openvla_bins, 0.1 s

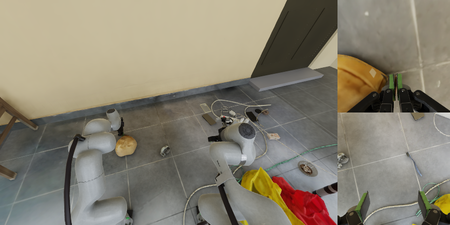R 313 174 877, -1 29 96, 100 -6 3, 88. L -456 221 1350, 2 69 73, -9 -72 69, 7. Camera 1154, -1 -70 -72

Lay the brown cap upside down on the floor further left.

128 128 128 128 128 128 255 134 128 128 128 137 138 1
